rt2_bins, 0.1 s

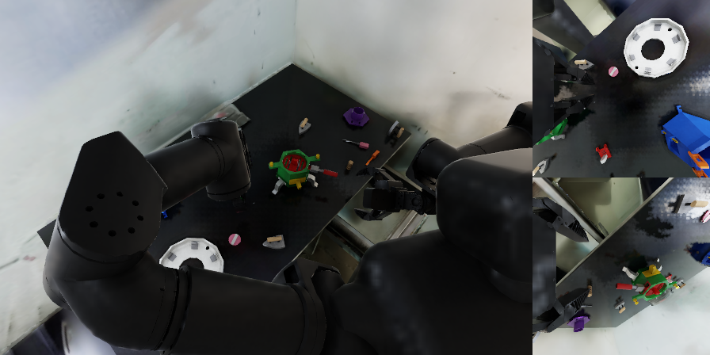R 348 -30 27, 61 33 -72, 79 -23 57, 94. L 346 306 90, -4 -11 -99, 100 -5 -4, 23. Camera -29 326 767, 54 -12 -83, -21 -98 1

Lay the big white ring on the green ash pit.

0 128 128 128 128 128 128 0 127 132 127 128 129 131 192
